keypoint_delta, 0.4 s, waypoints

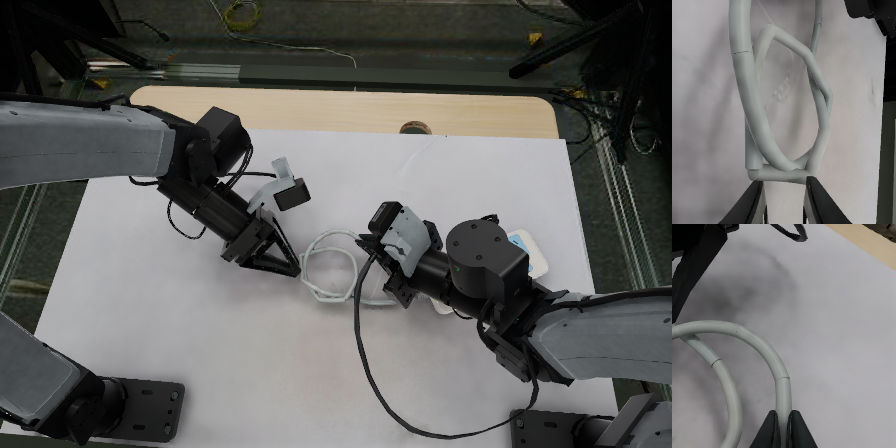R 26 508 178, -74 42 52, 55 -6 84, 6. L -78 509 149, 69 56 -45, 19 -74 -64, 19. Camera 558, -3 93 38, 100 3 0

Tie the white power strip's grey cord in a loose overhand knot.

R499498499501497504495498494 L471484520501497498499504504
